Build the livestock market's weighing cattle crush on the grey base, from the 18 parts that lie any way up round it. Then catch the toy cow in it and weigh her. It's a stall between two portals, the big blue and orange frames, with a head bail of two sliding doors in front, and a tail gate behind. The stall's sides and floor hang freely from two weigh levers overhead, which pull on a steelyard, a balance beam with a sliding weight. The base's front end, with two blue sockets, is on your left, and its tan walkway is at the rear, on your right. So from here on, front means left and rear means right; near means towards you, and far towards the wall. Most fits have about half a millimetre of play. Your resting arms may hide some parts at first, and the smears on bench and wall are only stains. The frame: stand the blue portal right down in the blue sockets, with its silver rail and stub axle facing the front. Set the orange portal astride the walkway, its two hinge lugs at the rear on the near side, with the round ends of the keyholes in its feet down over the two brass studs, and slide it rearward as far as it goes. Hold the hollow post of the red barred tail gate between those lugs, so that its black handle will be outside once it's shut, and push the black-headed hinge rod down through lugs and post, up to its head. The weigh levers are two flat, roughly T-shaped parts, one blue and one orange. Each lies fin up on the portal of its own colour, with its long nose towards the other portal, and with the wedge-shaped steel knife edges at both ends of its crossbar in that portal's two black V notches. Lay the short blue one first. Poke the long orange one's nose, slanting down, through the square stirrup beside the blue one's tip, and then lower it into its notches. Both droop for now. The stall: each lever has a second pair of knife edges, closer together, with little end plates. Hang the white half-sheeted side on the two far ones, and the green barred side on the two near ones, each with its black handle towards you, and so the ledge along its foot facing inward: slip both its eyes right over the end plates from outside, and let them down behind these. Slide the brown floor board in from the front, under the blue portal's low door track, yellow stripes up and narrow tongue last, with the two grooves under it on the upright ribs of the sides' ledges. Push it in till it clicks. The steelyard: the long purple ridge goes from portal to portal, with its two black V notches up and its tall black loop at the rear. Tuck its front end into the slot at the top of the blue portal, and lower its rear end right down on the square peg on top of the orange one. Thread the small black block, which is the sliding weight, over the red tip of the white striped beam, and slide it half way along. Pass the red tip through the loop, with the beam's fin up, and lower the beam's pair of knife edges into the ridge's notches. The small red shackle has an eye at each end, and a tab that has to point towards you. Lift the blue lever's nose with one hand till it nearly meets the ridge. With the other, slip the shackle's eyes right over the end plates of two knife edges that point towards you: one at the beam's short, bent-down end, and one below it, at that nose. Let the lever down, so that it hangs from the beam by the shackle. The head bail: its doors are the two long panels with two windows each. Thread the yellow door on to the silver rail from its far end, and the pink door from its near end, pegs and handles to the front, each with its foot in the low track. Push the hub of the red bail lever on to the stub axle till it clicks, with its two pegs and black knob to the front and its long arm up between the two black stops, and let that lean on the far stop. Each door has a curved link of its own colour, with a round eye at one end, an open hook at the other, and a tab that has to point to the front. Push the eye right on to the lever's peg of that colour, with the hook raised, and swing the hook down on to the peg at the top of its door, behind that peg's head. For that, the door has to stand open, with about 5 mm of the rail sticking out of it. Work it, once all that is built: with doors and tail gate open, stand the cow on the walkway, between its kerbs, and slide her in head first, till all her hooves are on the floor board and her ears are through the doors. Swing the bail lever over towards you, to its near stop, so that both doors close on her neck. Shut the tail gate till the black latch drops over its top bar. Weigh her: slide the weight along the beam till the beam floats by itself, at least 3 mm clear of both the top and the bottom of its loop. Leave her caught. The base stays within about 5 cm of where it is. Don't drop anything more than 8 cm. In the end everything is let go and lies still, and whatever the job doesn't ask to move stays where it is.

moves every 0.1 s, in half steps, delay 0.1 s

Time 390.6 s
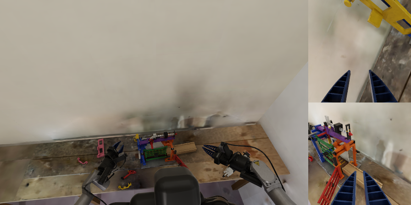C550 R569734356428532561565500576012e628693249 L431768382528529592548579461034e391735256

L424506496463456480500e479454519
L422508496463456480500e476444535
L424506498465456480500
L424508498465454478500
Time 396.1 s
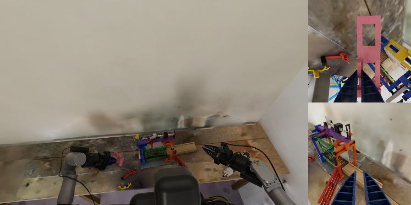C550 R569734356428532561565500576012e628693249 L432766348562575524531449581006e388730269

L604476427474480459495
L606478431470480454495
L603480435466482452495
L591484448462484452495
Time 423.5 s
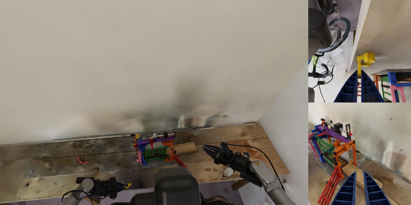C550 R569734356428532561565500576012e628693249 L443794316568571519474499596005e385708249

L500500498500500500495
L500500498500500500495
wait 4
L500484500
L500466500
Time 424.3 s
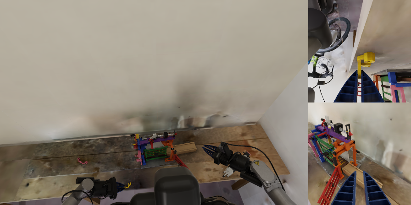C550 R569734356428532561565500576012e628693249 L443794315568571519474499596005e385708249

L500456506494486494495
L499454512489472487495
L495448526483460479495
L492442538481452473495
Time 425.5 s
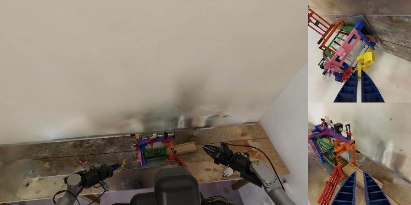C550 R569734356428532561565500576012e628693249 L437760344571543556432561540006e386706244

L492450582480466455495
L496452580482468455495e497544522
L502458572482470453495e501560518
L508454573487470449495
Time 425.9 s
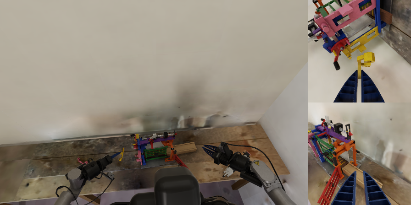C550 R569734356428532561565500576012e628693249 L436751361567529568450586512006e385711250

L517462563485474447495
L523466553485476447495
L532474540488480451495e513568511
L537480528490484453495e520576505
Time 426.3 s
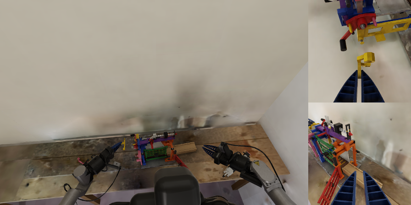C550 R569734356428532561565500576012e628693249 L439744373560514579485599494006e386720254

L541486518497492474495
L544494510500500494495
L528496503
L510498501
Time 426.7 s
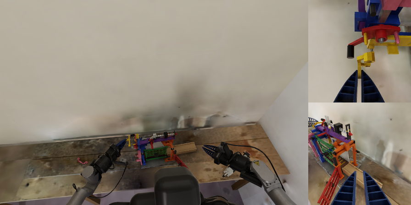C550 R569734356428532561565500576012e628693249 L447742376558507581501600491006e388729256

hold
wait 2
L502496502
L504496502
L508496502
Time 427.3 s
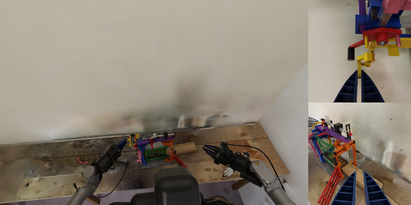C550 R569734356428532561565500576012e628693249 L447742376558507581501600491006e388729257

L508498502
L508496502
L506498502
L506498500
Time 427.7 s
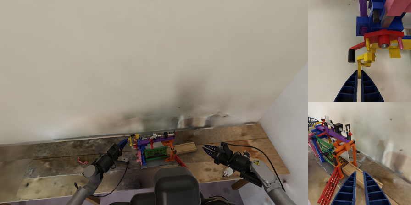C550 R569734356428532561565500576012e628693249 L449741377558507581501600491006e388729257

L508500500
L508498500e504510502
L508498500
L508496502
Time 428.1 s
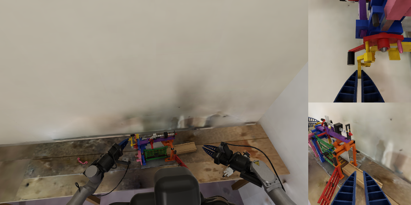C550 R569734356428532561565500576012e628693249 L450742377558507581501600490006e388729258

L506498502
L506498500
L508498500
L510500501
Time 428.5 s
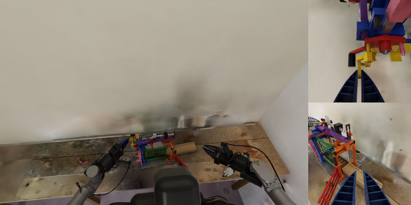C550 R569734356428532561565500576012e628693249 L451741377558507581501600491006e388730258

L508498502
L508498502
L506498500
L506500500
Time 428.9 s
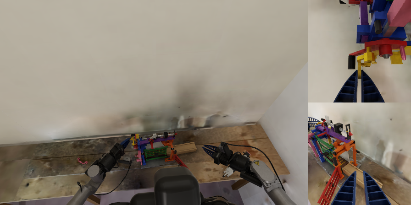C550 R569734356428532561565500576012e628693249 L452741378558507581501600491006e388730259

L508500500
L508498500
L508498500
L508498502
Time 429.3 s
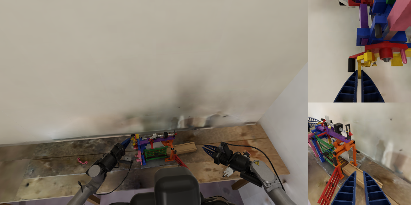C550 R569734356428532561565500576012e628693249 L454741378558507581501600491006e388730260

L506498500
hold
hold
hold
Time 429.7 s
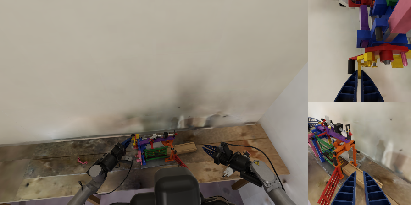C550 R569734356428532561565500576012e628693249 L455741378558507581501600491006e388729261

hold
L500502500494500500495
L500506502486500499495
L502506502484502499495
L502506502484502497495
L500506502482500497495
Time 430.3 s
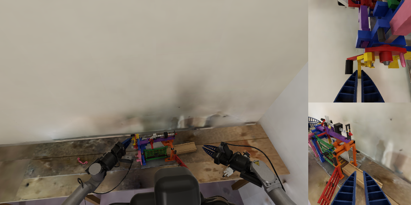C550 R569734356428532561565500576012e628693249 L455742378559514580502598481006e386722263

L498506502482500499495
L500506500484500499495
L500506502484500497495
L500504502490500498495
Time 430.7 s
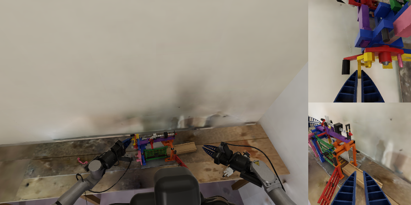C550 R569734356428532561565500576012e628693249 L455744378559523578505595469006e384713266

L498500502
hold
hold
L500500500500500500514
L500500500500500500508
